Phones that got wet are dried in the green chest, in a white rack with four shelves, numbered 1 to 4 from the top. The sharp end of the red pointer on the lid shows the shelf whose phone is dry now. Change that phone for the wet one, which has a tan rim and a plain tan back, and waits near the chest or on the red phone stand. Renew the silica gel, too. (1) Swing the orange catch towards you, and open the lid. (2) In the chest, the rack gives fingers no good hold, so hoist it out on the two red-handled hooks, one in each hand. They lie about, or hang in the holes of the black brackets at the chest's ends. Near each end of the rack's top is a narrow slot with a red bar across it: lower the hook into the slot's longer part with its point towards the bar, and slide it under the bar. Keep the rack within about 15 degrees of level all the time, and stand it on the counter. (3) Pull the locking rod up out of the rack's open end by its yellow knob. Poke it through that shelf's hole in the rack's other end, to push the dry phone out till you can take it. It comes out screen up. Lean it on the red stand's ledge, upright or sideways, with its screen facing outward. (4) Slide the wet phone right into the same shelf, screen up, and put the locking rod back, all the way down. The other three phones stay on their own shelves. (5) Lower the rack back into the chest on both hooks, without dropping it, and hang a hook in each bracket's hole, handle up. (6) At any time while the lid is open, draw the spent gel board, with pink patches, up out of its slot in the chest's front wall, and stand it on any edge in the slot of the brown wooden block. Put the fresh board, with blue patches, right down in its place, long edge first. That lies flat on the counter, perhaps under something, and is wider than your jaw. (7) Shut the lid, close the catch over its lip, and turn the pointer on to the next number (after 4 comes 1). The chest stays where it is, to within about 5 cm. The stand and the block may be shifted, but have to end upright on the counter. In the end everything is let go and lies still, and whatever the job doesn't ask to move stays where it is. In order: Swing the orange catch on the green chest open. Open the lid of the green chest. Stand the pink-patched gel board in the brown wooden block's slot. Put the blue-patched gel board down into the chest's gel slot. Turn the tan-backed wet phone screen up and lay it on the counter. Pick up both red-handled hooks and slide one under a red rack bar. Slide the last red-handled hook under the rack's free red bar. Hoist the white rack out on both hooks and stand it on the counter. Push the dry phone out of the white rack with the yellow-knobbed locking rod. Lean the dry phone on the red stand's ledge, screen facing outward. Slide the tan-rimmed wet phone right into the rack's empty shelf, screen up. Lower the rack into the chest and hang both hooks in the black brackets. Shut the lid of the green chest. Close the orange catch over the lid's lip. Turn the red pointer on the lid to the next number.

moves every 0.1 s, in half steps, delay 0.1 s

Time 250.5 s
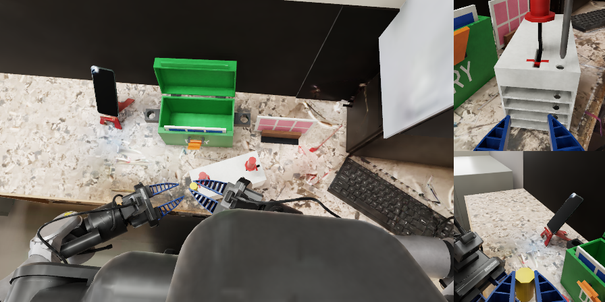C575 R482665273413524543544500590016e609632231 L469707276588524542543499410034e397637208

R496500501 L494500497
R496498499 L496500499
R498498498 L496502499
L496504499
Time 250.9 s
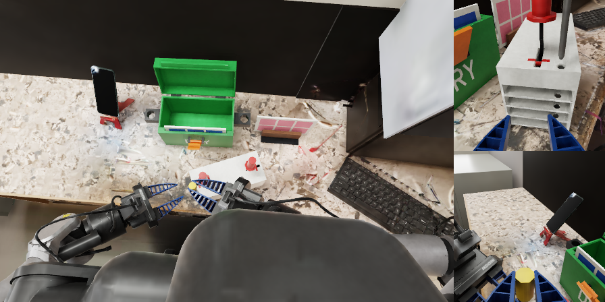C575 R482665273413524543544499590016e608632232 L469706275587525543544500410034e397636207

L496504499
L496502499
L496502499
L496502499
L496502499
L496502499
L496502499
L496502499
L496502499
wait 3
R500502500
R500506500
R502508500
R502510500
R502506502
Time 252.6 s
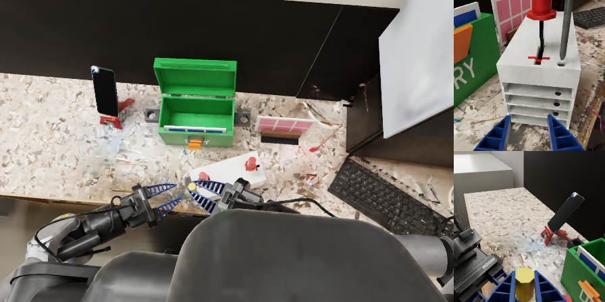C575 R482666273413524543544499590016e608633232 L468706275587526543544500410034e396636207

R500506502
R500506502
R500506502
R502506502
